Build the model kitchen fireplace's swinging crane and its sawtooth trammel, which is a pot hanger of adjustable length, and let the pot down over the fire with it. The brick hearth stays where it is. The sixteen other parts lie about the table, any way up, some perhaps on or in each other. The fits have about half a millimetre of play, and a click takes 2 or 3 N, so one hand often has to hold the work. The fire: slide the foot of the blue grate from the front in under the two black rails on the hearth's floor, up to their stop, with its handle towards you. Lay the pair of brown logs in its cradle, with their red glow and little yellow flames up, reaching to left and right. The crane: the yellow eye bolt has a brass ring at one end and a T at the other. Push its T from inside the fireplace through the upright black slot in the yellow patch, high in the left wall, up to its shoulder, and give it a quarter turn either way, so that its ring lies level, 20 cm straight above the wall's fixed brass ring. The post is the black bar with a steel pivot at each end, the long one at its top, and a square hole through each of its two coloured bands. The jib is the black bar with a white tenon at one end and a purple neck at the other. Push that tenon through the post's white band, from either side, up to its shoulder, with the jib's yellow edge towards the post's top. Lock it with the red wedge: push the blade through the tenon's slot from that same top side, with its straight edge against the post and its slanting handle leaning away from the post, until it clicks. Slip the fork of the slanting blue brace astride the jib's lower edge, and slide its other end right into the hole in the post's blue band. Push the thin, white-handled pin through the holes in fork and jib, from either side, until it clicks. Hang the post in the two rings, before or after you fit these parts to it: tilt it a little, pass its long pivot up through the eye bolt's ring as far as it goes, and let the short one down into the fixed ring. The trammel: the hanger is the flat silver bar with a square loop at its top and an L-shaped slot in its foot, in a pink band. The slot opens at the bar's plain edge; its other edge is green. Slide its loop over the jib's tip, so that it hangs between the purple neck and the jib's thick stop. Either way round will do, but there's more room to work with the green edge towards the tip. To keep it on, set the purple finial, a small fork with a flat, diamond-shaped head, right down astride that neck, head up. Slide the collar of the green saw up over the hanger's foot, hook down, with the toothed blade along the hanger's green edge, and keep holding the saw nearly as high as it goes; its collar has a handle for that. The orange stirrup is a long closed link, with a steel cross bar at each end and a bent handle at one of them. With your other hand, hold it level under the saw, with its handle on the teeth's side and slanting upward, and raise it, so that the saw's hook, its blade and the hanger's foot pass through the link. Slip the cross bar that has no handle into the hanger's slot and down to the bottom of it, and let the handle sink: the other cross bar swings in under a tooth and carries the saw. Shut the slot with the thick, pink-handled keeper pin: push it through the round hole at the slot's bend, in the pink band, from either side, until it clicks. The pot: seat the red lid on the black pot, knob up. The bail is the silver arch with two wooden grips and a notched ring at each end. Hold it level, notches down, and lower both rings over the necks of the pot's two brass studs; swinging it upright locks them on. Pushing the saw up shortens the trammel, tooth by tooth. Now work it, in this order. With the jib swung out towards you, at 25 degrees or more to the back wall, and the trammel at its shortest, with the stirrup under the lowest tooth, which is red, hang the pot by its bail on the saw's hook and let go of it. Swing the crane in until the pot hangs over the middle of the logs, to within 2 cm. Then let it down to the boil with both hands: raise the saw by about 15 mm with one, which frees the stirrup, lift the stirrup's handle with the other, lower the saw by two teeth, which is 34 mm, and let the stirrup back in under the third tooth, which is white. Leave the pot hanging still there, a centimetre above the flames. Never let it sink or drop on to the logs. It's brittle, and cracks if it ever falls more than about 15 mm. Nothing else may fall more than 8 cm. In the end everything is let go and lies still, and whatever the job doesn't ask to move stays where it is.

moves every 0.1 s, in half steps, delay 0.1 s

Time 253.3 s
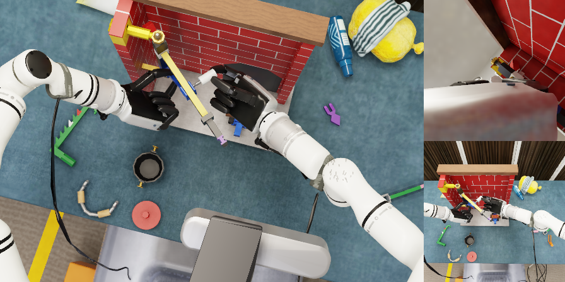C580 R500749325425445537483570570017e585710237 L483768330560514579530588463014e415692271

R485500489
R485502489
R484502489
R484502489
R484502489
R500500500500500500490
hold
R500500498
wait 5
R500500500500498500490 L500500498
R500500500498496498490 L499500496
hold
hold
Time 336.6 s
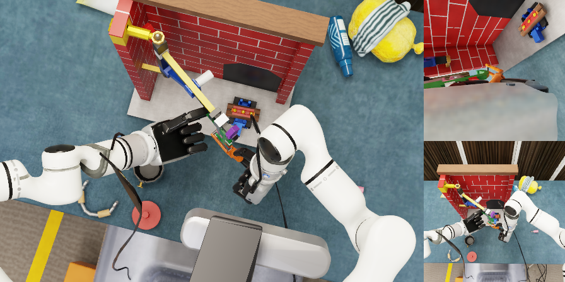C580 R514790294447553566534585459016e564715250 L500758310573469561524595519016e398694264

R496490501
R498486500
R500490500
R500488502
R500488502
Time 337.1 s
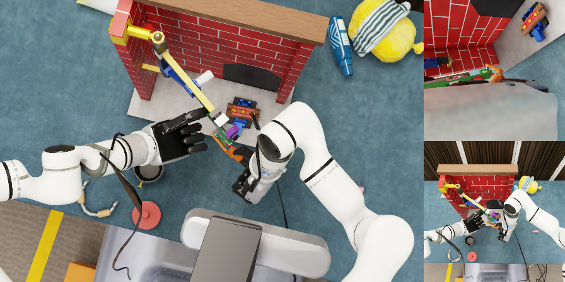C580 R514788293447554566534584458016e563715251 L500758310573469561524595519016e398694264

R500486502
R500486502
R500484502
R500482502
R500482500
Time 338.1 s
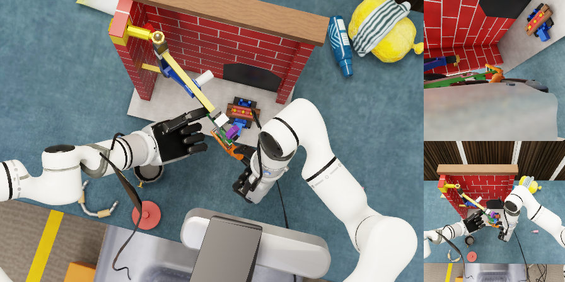C580 R514782293447554566534584458016e563711250 L500758310573469561524595519016e398694264

R505486493
R503484495
R502484498
R500488500
R498488502
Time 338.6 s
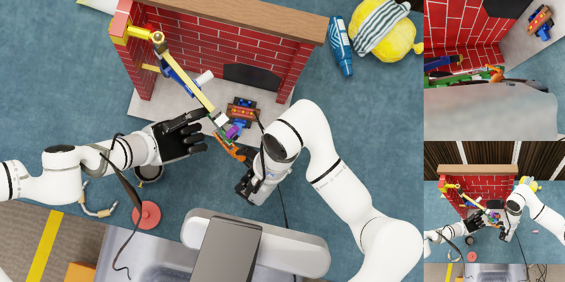C580 R515779292448554566534584458016e564710250 L500758310573469561524595519016e398694264

R498484500
R500486500
R500486500
R500484500
R498482500
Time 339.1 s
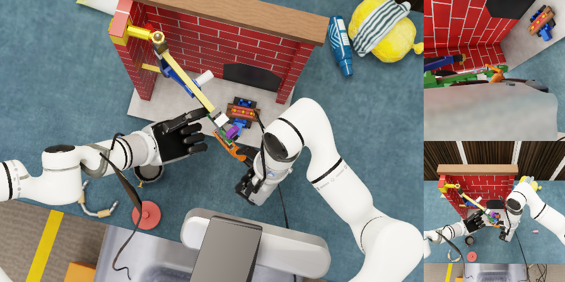C580 R515777292448554566534584458016e564708250 L500758310573469561524595519016e398694264

R498482500498500502490
R498488502
R498486500
R498484500
R498480500
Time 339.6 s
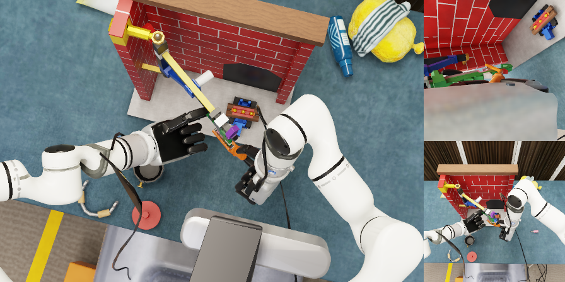C580 R515774292447554565533584457016e563707250 L500758310573469561524595519016e398694264

R498480500
R498488500
R498488500
R498484500
R498486500
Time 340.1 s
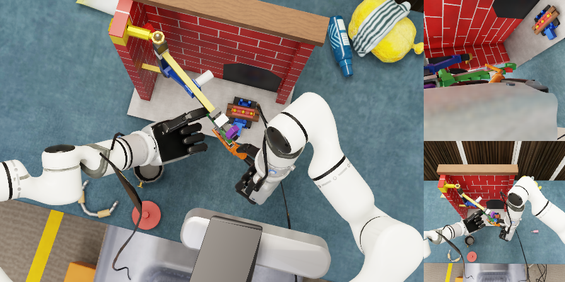C580 R515771292447554565533584457016e563705250 L500758310573469561524595519016e398694264

R498492500
hold
hold
hold
hold
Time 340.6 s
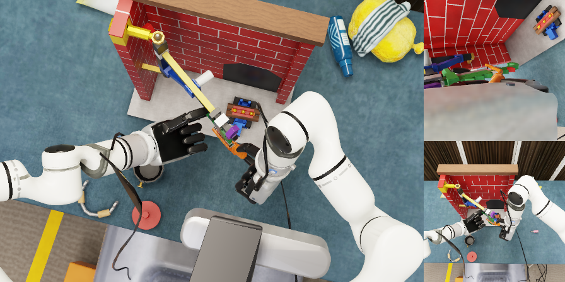C580 R515769292447554565533584457016e563704250 L500758310573469561524595519016e398694264

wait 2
R500500500
R502500502501500496490
R504500499
R505500495
R509502492
R509502492
R509502492
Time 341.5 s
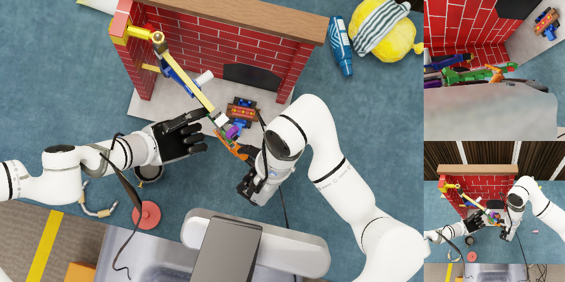C580 R515769291448555565535584458016e563704249 L500758310573469561524595519016e398694264

R509502492
R511502492
R511500492
R505504497
R502506502
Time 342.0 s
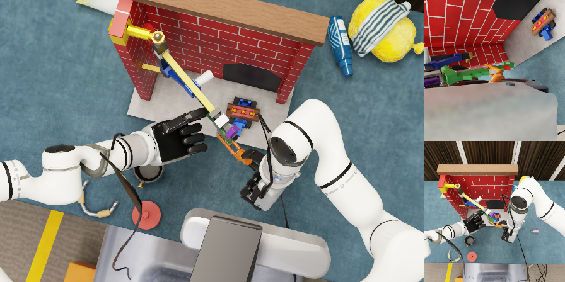C580 R517769289448555565535584458016e566704248 L500758310573469561524595519016e398694264

R501510504
R501512504
R500514502
R500514502
R502512502
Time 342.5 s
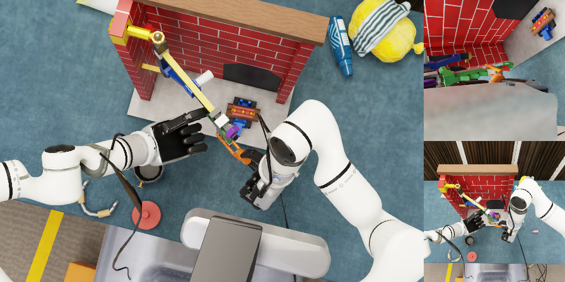C580 R517771289448554566534584458016e566705248 L500758310573469561524595519016e398694264

R502508502
R502504502
R502504502
R502504502
R502504500
R502504500
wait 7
R502508500510500510490
R502516498518500519490
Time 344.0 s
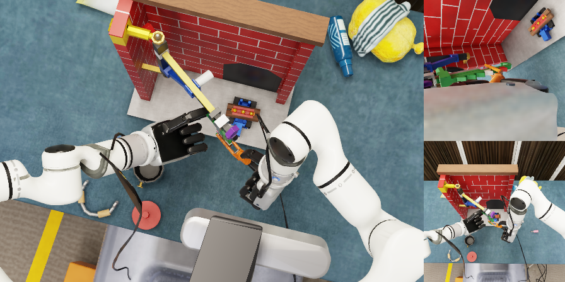C580 R517772290447553566533585459016e568707247 L500758310573469561524595519016e398694264

R505524493528500527490
R503530493535502534490
R503534493540500535490
R501532496539500533490
R498532498540500535490
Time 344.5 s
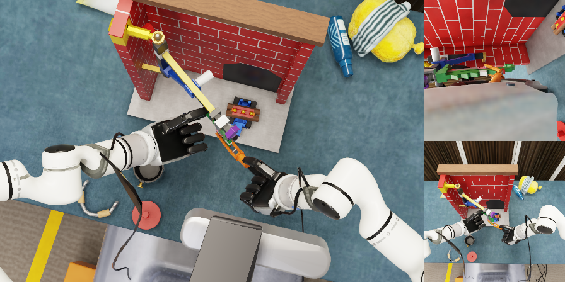C580 R517779289439519577510598484016e589720232 L500758310573469561524595519016e398694264

R496534501540500537490
R496532501535502534490
R495528503530502529490
R493518505523502522490
R495514503514504518490
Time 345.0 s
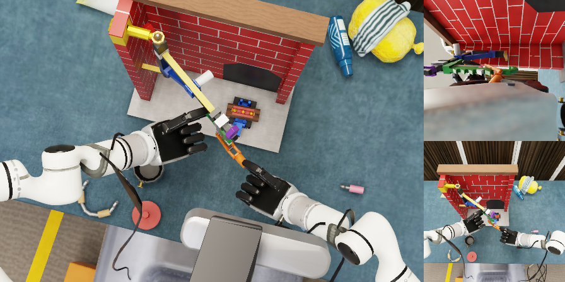C580 R517786290438477575485597517016e597742209 L500758310573470561523595519016e398694264

R498508500506502509490
R500504500
hold
hold
R500500500500500500514
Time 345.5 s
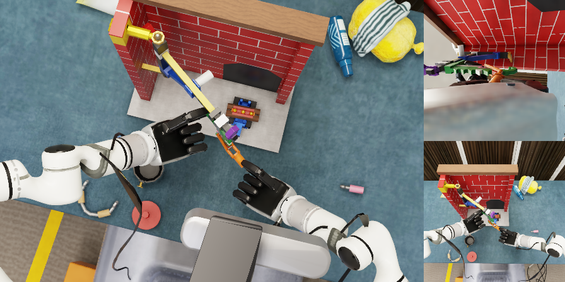C580 R516788290440470575479596521016e596747204 L500758310573469561524595519016e398694264

hold
hold
R498500500500500500494
R498500500500500500493
hold
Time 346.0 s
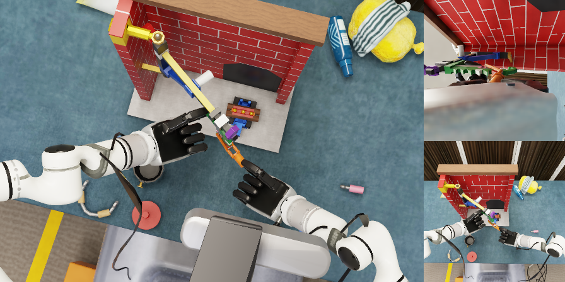C580 R516788290440470575479596521019e596747204 L500758310573469561524595519016e398694264

hold
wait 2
R502500498500498500511
R502502498500498500511
R506502499500502500514
R508502498500502498513
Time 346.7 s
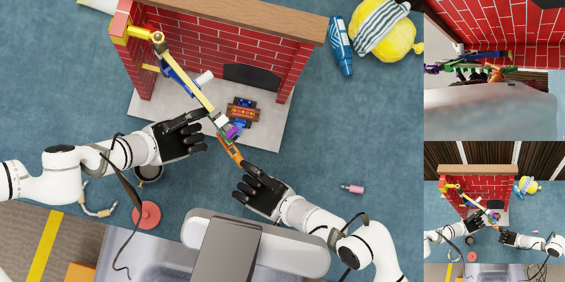C580 R516788290440470574479595521022e596747204 L500758310573469561524595519016e398694264

R512506487500500498508
R520510480
R524512477
R520508480
R517506482
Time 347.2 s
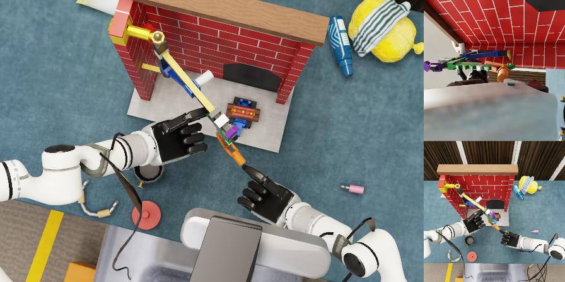C580 R519789286440471574479596521029e597747199 L500758310573469561524595519016e398694264

R512506489
R511504492 L500504500
R511504492 L500510500
R513504491 L498512500
R509504496 L498512500
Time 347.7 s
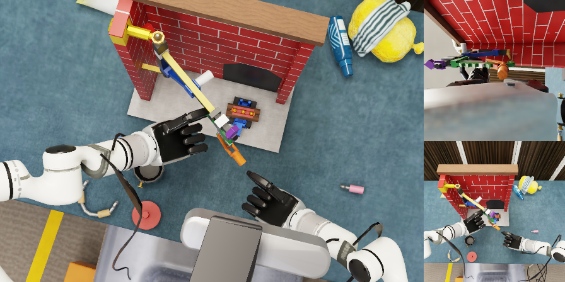C580 R521790284440471574479596521029e598747196 L500759310573469561524595519016e398695265

R504502499 L498514502
L500510502
L498504502
hold
hold
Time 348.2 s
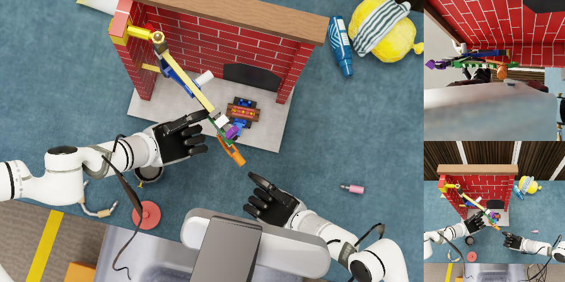C580 R521791283440471574479596521029e598746195 L500761310573469561524595519016e398698265

hold
R511508494504494491510
R518514486506486480510
R533526481509476465507
R542534477514470456500
R561542480516466448500
R569544478519460443500
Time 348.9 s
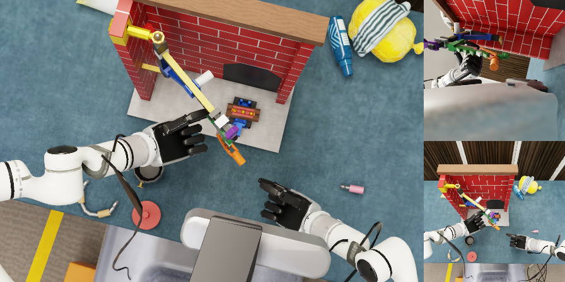C580 R528796279421483558500596529035e601740196 L500761310573469561524595519016e398698265

R581542486521460441500
R586540489519460443500
R589538495519460443500
R591536498519460443500
R595532504521460443500
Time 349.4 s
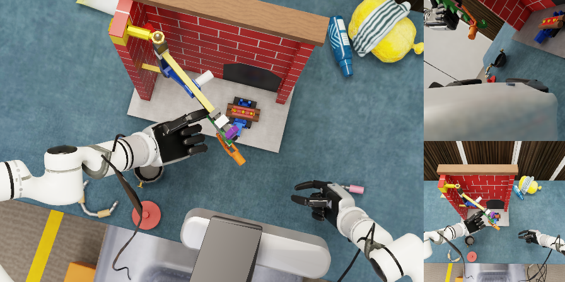C580 R548807275405521524531580552035e603731197 L500761310573469561524595519016e398698265

R597530507521460443500
R596528511522458445500
R596528511520458445500
R596528513520460445500
R593528514520458445500
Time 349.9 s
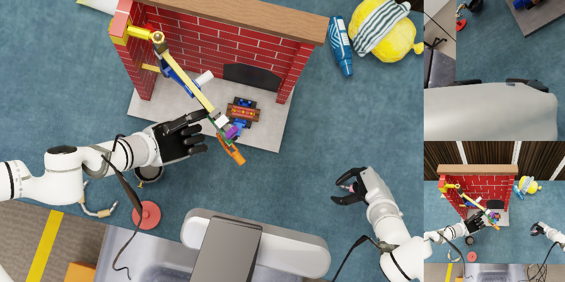C580 R573814278424564498539548579035e604728196 L500761310573469561524595519016e398698265

R578530515517462452500
R566532513516466458500
R547540509514472467500
R533546504509478472500
R512540500505488485500
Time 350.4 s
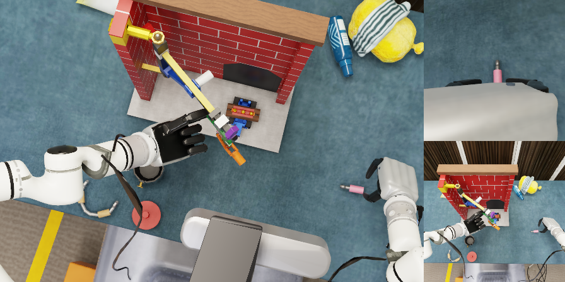C580 R590822282457590491525522594035e603734192 L500761310573469561524595519016e398698265

R500534498503494493500
R498520498
R500506500
hold
hold
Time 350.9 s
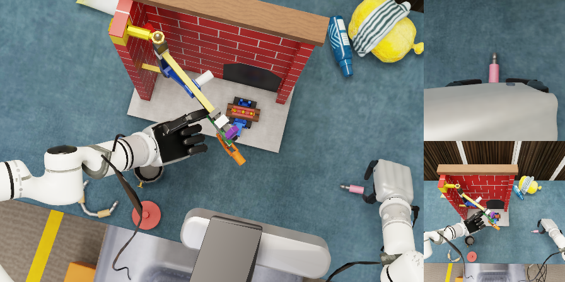C580 R591827281462592490521519596035e601741190 L500761310573469561524595519016e398698265

R496512499
R491524498
R489530496
R491528496
R491522498
R494512499
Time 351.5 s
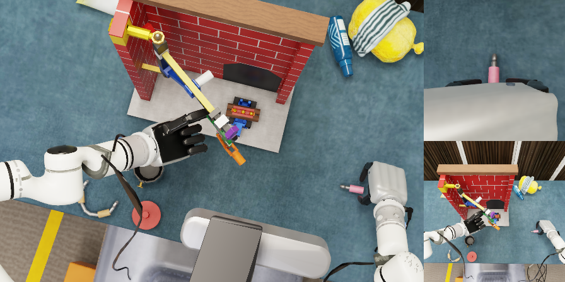C580 R589832281462592490521519596035e598746189 L500761310573469561524595519016e398698265

R496510499
R496512499
R496516499
R498510498
R498506498500502500495
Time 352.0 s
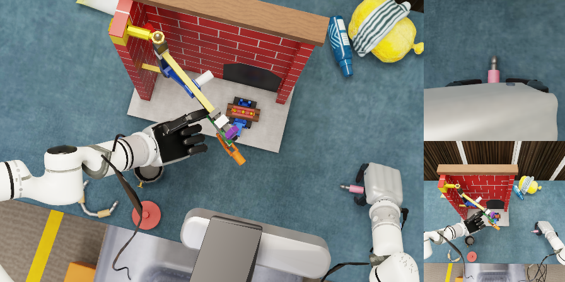C580 R588835280462592490521519596035e597749189 L500761310573469561524595519016e398698265

R498504500500500500495
R498504500500500500489
R500504500500500500491
R498504500500500500488
R498504498500500500492
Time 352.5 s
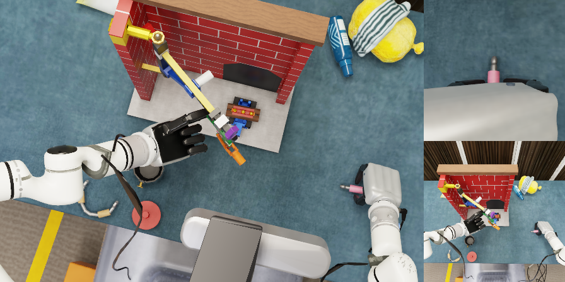C580 R587836280462592491522519596024e596750189 L500761310573469561524595519016e398698265

R498504498500500500481
R500502500500500500485
R500500500500500500489
R500500500500500500489
R500502500500500500489
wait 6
R500480500
R500458498
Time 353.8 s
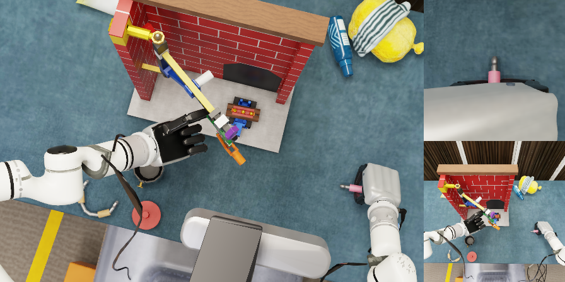C580 R587836280462592491522519596015e597749189 L500761310573469561524595519016e398698265

R488430500502494502490
R471416500505488503490
R436410507507474505490
R411410512510466508490
R393414523512462510490
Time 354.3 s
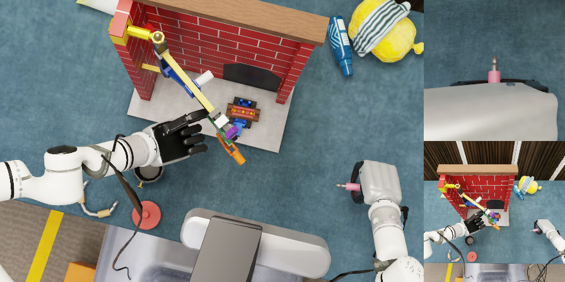C580 R579819280460591489510516598015e602736189 L500761310573469561524595519016e398698265

R392418530510462508490
R391420538510462508490e509434567
R392420544510462508490
R398424549507462505490
R399424555505464507490
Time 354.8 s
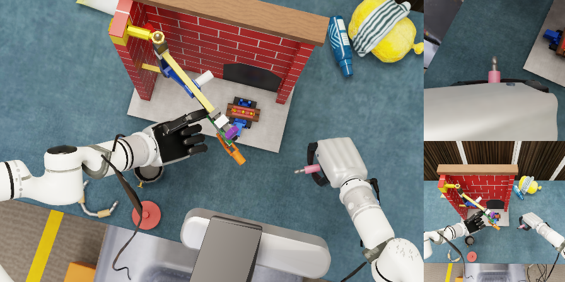C580 R552799289457589483478508597015e604721202 L500761310573469561524595519016e398698265

R405424564507464505490
R407426567507464505490
R414434570507466505490
R422442569505468503490
R436456558504474501490
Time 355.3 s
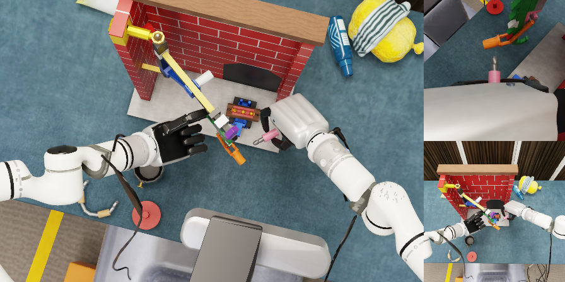C580 R529783305458587474450502586015e594706224 L500761310573469561524595519016e398698265

R444466548504478501490
R455484521502486502490
R462494502502492500490
R479498496
R489498498
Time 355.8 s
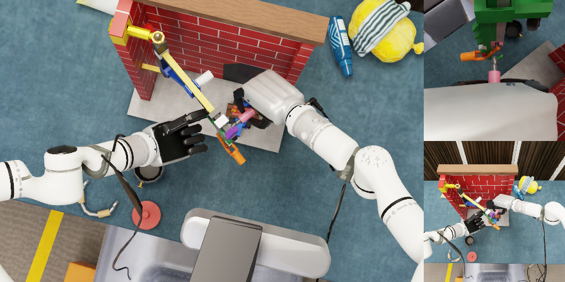C580 R518777312461587471439500579015e585702235 L500761310573469561524595519016e398698265

hold
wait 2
R491498498500498502490
R487498496498496502490
R487498494498494502490
R489498494
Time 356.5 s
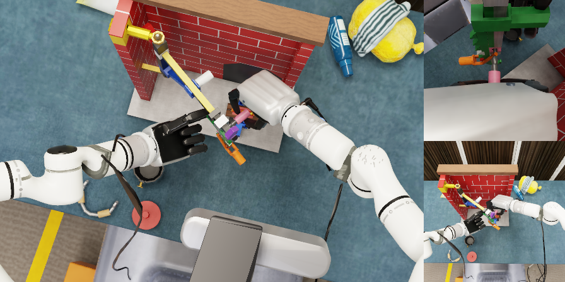C580 R516777311461587470438499578015e584702236 L500761310573469561524595519016e398698265

R486500493
R486500493
R488500492
R490500492
R488500490
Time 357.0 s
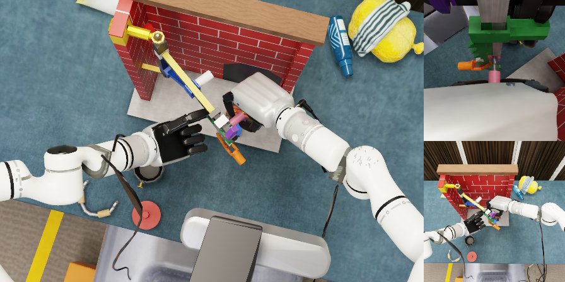C580 R513777310461587469436499577015e584702236 L500761310573469561524595519016e398698265

R493498493
R490498492
R488498490
R490498490
R493498493500498502490
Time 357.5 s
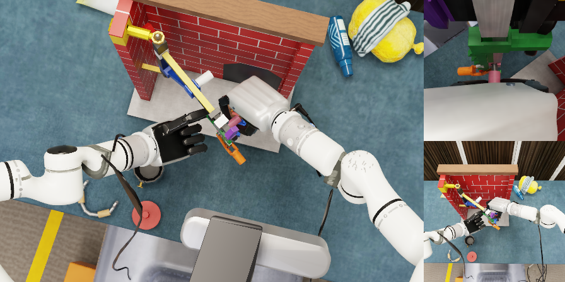C580 R511777308461587469437499577015e584702236 L500761310573469561524595519016e398698265

R493498495
R493498493
R491498494
R490498492498496500490
R488498490
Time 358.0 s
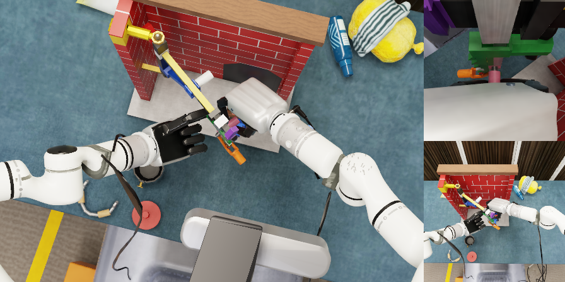C580 R510777307461587469437499577015e585703235 L500761310573469561524595519016e398698265

R485498489
R483498487
R483498485
R481498485499496504490
R500500500500500500490
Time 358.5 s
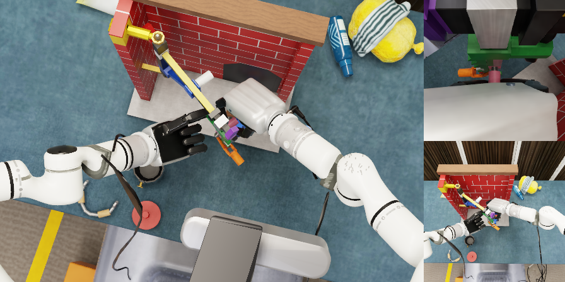C580 R510777307462587469437499577015e584702236 L500761310573469561524595519016e398698265

hold
hold
hold
hold
L500500500500500500514
hold
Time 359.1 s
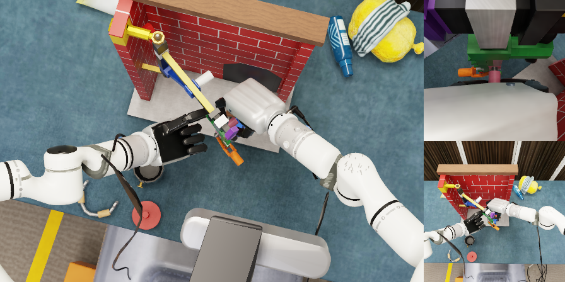C580 R510777307462587469437499577015e584702236 L500761310573469561524595520016e398698265

L498500498500500500512
L498500498500500500505
L497500496500500500513
L497500496500500500513
R500498502500500500514 L483506487500500500508
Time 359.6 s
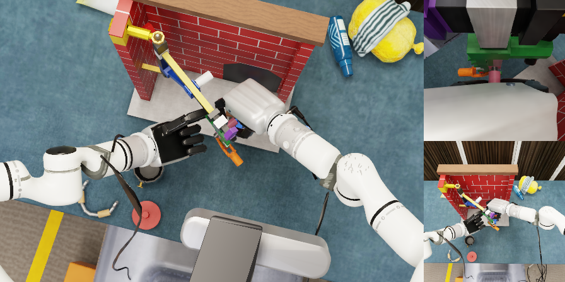C580 R510777307462587469436499577015e584702236 L500761310573470562524595519026e397698265

R503498504 L471512477
R503496504502502500511 L461516469500500502540
R503496504 L460516465502502502540
R502496502500500500513 L462520465512510508540
R505496503500500500513 L462524465521518514534
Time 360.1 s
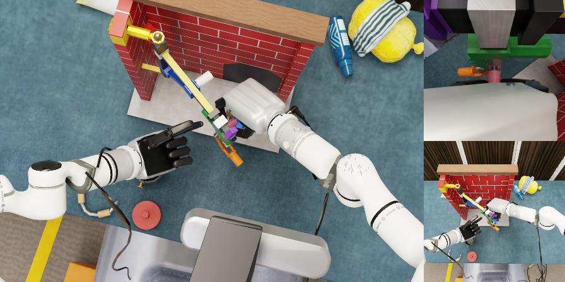C580 R510777307462587470437499577020e584702235 L492765303574469560523595521068e390701260

R507484507500500500508 L467528468533530524523
R510474510 L472534471540536529510
R515466515 L475536478545540532500
R515466515 L478540480547542533500
R513472512 L479542486550542535500
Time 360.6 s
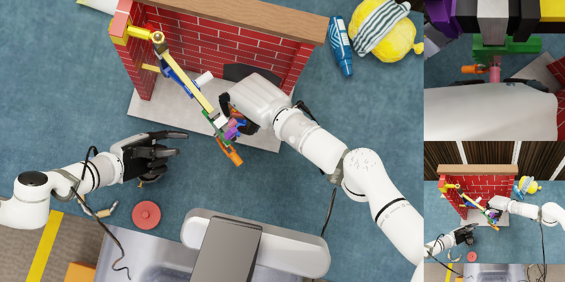C580 R512772309461587469437500577027e583697235 L485772296594475523512587547095e385701256

R510478508 L478544490550542535500
R505488505 L478544492548542535500
R503496504 L476546494548542535500
L477546496549542533500
L477546498549542533500
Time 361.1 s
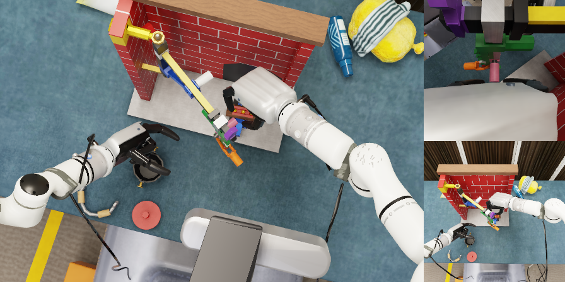C580 R514769310462587469437499577027e582694235 L480783293598506479513562578095e385704257

L476550501548542535500
L476550503548542535500
L475550505549544533500
L475550505549544533500
L473552505547542533500
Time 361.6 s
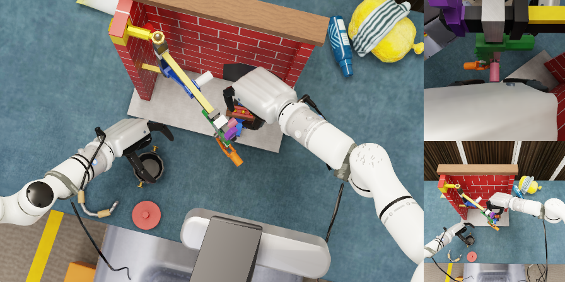C580 R514769310462587469437499577027e582694235 L473796294575549456533530590095e384710257

L473552505547542533500
L473556507547542533500
L473558507547542533500
L484534503528524519500
L494512499507506505500
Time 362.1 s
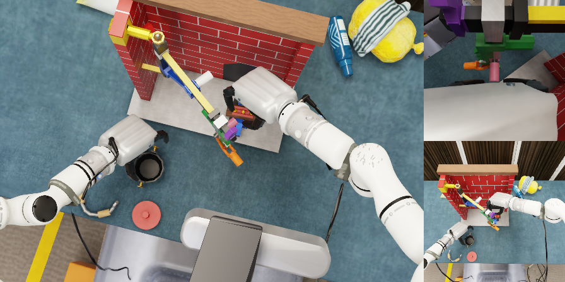C580 R514769310462587469437499577027e582694235 L467808295539584463560507580095e384719257

hold
hold
hold
L490520502517514513500
L480542504533528524500
L482552500531528522500
